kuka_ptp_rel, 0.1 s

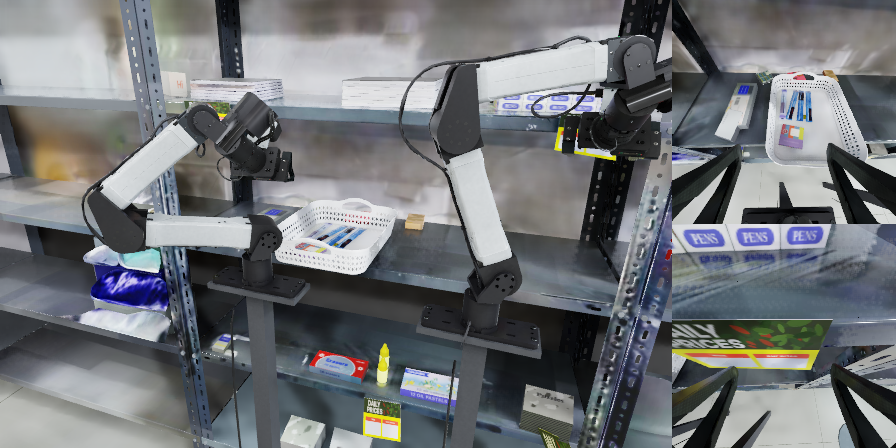R joints -72 68 78 -77 -53 -61, 195 -399 319, 83 1 -55, 1 -100 0, 98. L joints -50 10 47 -82 -39 -35, 122 251 230, 84 -1 -54, 2 -100 4, 89. Camera -729 -228 473, 88 33 -35, 36 -93 1

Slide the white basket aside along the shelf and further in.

L: PTP_REL {A1 9.41, A2 1.47, A3 -4.27, A4 8.74, A5 6.50, A6 7.25}
L: GRIP(78.9)
